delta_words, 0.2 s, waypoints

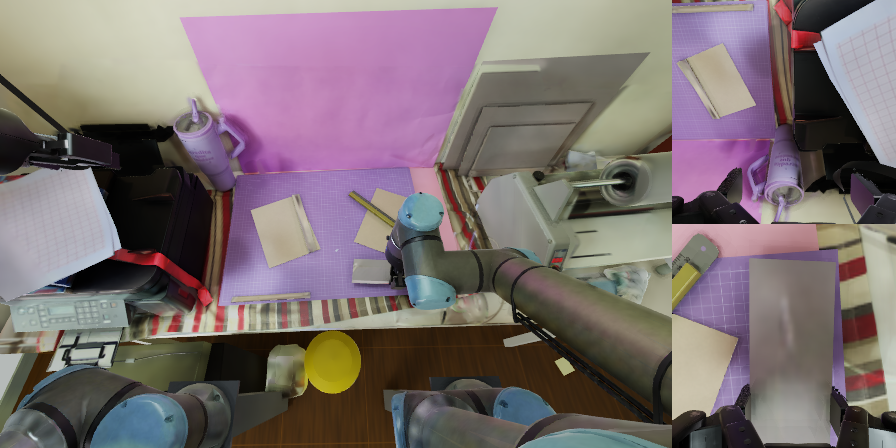R 149 742 270, -1 100 0, -4 0 -100, 61. L -384 334 298, -1 86 50, -100 0 -2, 87. Camera 779, 0 87 49, 100 0 0

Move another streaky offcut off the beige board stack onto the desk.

R right 14 down 6 near 20 ccw 4 close 40
